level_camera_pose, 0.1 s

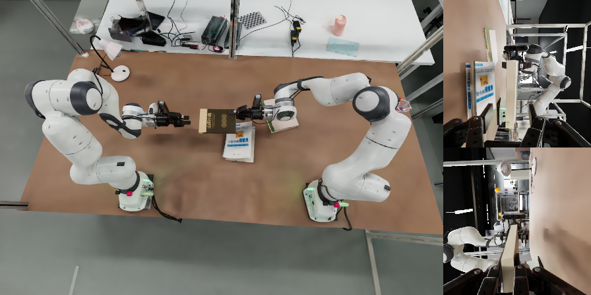R 52 1005 575, -100 0 -1, 0 100 0, 16. L -189 1006 532, 100 0 -2, 0 -100 -1, 56. Camera 1190, 0 94 34, 100 0 0
R513751394400500499500600500016 L453752383600500498500400499056

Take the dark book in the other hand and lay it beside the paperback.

R511751393400500498500600500000 L453751383600500498500400499055
